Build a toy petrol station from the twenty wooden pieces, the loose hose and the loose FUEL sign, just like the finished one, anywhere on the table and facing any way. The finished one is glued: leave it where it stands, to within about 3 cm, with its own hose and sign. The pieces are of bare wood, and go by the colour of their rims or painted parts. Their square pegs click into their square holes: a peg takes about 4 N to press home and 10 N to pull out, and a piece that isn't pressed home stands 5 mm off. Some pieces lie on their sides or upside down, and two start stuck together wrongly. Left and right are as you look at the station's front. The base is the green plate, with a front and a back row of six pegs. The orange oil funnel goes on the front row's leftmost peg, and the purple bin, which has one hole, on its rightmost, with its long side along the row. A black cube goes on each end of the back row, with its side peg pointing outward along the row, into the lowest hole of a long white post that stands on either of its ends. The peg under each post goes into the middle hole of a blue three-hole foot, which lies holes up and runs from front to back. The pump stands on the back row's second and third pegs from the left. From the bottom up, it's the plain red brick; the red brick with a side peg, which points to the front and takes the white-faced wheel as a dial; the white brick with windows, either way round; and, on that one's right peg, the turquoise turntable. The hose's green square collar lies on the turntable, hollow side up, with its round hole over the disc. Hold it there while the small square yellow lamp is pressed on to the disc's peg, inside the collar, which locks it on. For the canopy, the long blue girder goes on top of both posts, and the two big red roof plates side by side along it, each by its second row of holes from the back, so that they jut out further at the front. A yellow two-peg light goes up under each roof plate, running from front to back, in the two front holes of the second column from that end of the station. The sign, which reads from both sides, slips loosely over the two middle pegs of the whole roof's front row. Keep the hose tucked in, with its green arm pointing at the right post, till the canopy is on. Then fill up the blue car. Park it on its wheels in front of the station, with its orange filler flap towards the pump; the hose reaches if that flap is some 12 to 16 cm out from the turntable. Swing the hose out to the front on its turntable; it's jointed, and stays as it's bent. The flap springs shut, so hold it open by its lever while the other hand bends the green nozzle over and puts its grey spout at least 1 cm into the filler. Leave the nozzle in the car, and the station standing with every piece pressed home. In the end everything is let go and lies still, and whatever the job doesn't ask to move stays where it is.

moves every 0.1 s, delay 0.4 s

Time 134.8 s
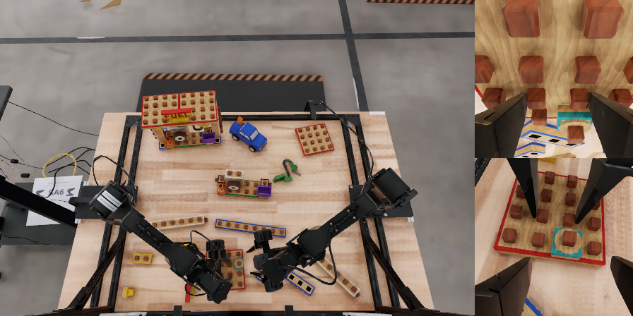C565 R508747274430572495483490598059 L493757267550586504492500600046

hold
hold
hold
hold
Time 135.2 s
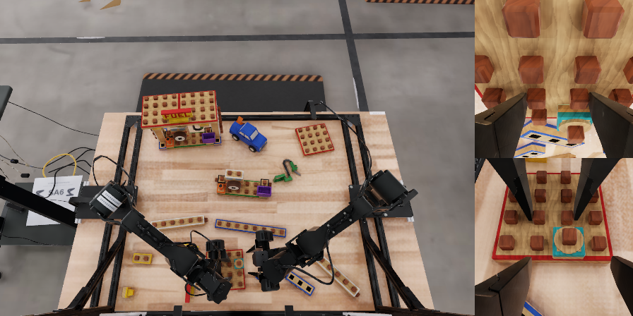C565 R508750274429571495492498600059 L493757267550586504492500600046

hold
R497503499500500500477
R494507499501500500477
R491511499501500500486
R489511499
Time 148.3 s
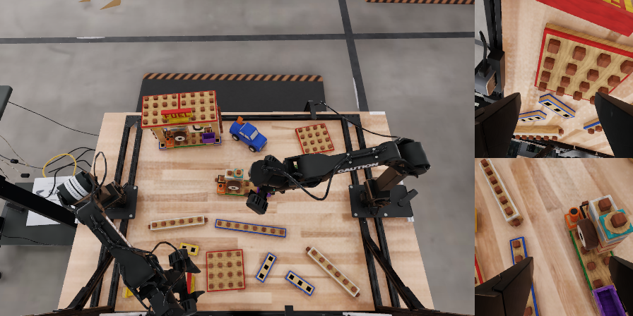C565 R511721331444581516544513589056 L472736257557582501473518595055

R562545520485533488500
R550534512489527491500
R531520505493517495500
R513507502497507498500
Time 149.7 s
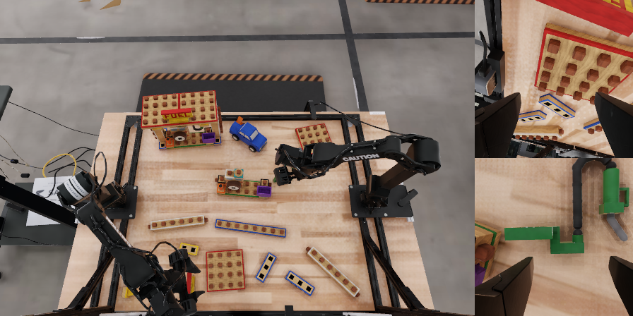C565 R549751348481597513595515527053 L472736257557582501473518595055

R498512501
R498511501
R498508501
R500505500500500500469
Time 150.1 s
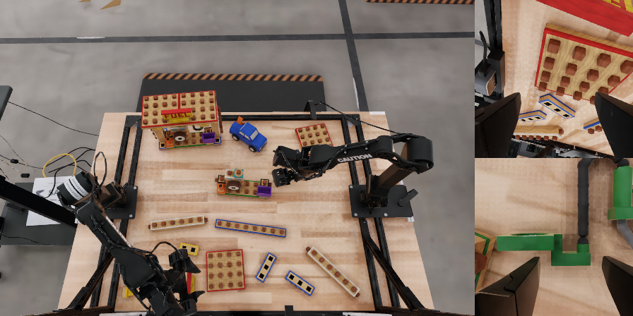C565 R548756349481597513595515528046 L472736257557582501473518595055

R500501500500500500469
R501501499500500500481
R501500500500500500485
R501500500500500500485
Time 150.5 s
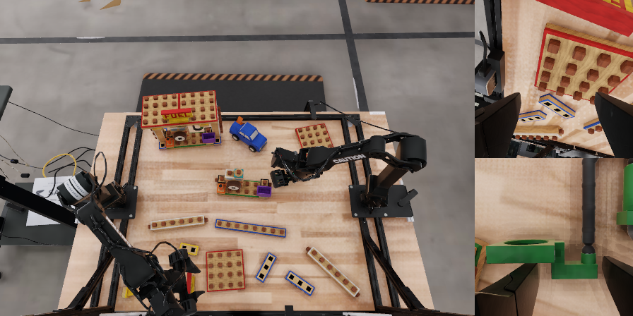C565 R547760350481597513595515528035 L472736257557582501473518595055

R500500500500500500485
R501483500
R501465500
R500473500
R500491500
hold
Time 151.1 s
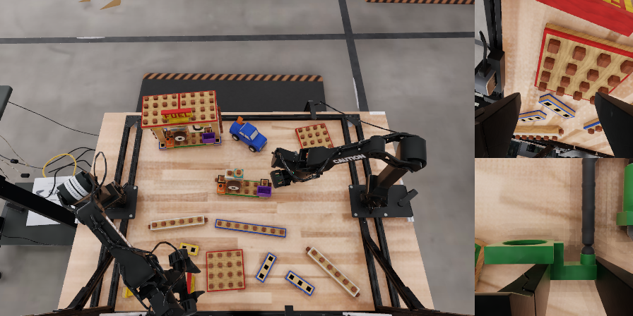C565 R546758350480597514595515528031 L472736257557582501473518595055

hold
hold
R492493495497501502490
R472476483491504508490
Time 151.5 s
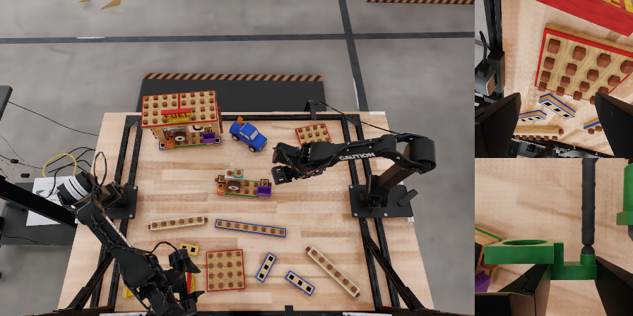C565 R547751350481597513595515528031 L472736257557582501473518595055

R452454469483507514490
R445440458478508516490
R454439457478506514490
R472457469485504509490
R489481486493502503490
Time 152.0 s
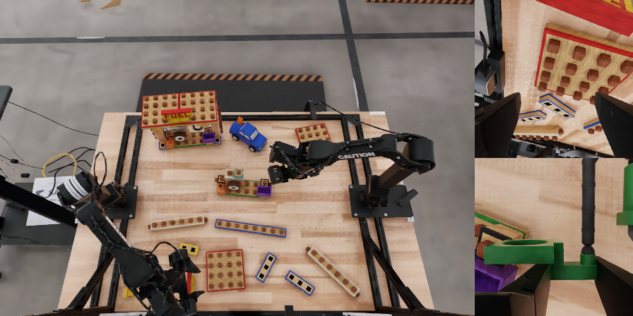C565 R537743344472596504594526521031 L472736257557582501473518595055

R498496497
hold
hold
hold
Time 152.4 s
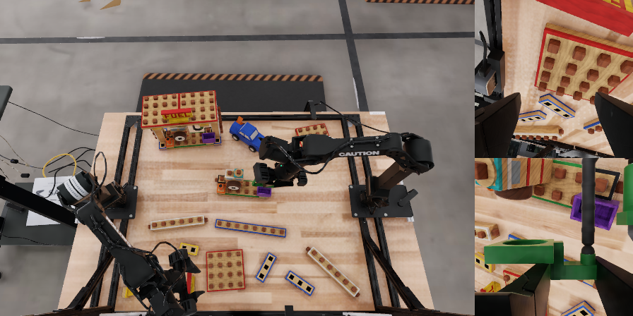C565 R524726331460590486591542507031 L472736257557582501473518595055

L503499502499498500500
L512497510494492498500
L524493521488483496500
L533490532482475494500
L540487544478469492500
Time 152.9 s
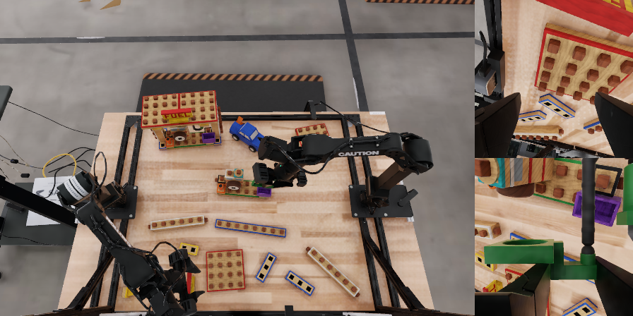C565 R524726331460591486591541507031 L472736257557582501473518595055

L543484554474465489500
L543482564472462487500
L540479571471461485500
L535477576471462484500
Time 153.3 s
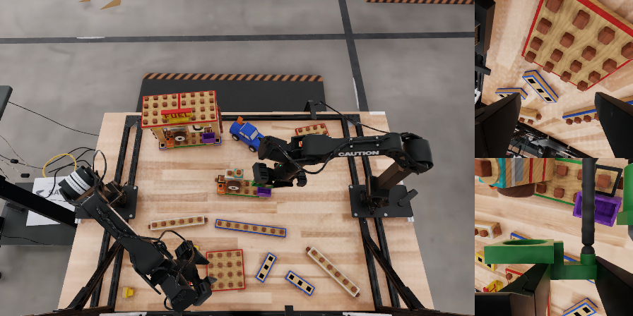C565 R524726331460591486591541507031 L482733267562578502452536580055

L527477577472464483500
L519478573474467482500
L512480568477471482500
L507482557482477485500
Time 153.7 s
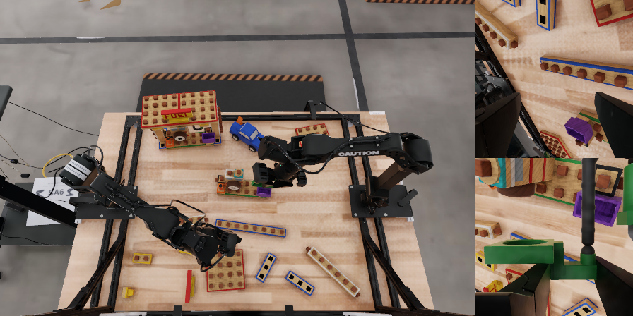C565 R524726331460591486591541507031 L500725298574566513433572519055

L503486543486483488500
L501491525492490493500
L500498510497496497500
hold
